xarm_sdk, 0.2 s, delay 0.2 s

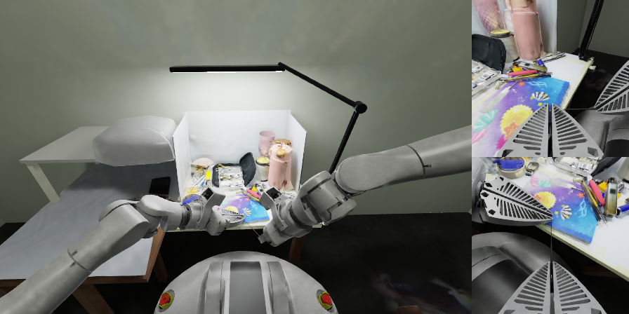R 278 -60 16, 37 26 -89, 58 -82 0, 2. L 357 11 25, 48 -67 -57, -82 -58 0, 3. Base. Camera -127 24 567, 86 1 -51, 0 -100 -1
right.set_servo_cartesian([278.0, -59.8, 16.5, 179.8, -26.9, 35.3])
right.set_gripper_position(13)
left.set_servo_cartesian([356.7, 10.5, 25.3, -179.6, -55.2, -55.0])
left.set_gripper_position(19)
base.move(0.0, 0.0, 0.0)

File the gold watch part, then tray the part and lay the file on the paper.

right.set_servo_cartesian([279.5, -56.0, 18.9, 180.1, -27.0, 35.3])
right.set_gripper_position(0)
left.set_servo_cartesian([356.5, 10.4, 25.4, -179.6, -55.2, -55.0])
left.set_gripper_position(0)
base.move(0.0, 0.1, 0.0)
